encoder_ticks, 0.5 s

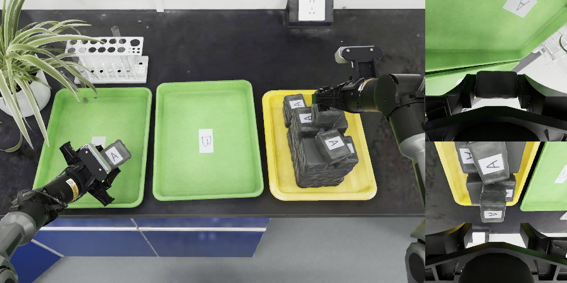R joints 5 96 -90 6 57 -3, 429 -250 261, 55 12 -83, -11 99 6, 80. L joints 14 84 -29 79 -29 -16, 339 274 116, 73 -31 -61, 65 59 48, 53. Camera -25 6 896, 48 1 -88, 2 -100 -1
2100,3137,1029,2112,2694,2013,80,2202,3008,1723,2946,1720,1867,53

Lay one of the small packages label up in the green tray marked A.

2092,3139,1031,2059,2673,2042,81,2263,3120,1619,2921,1768,1660,13
